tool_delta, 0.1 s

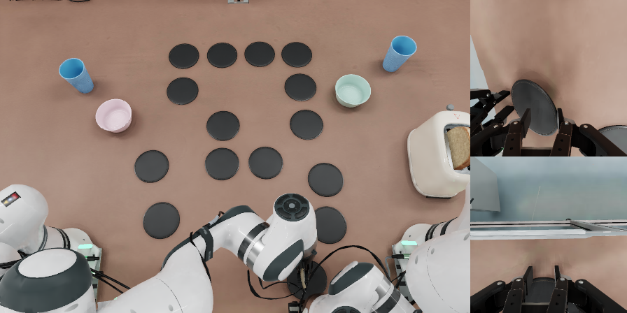R 189 1021 -53, -2 100 5, -100 -2 -2, 36. L 175 981 46, 20 94 -27, 6 27 96, 42. Camera 1032, -1 93 36, 100 2 0

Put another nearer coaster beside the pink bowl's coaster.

R495497502501500500501 L502483505502480499499
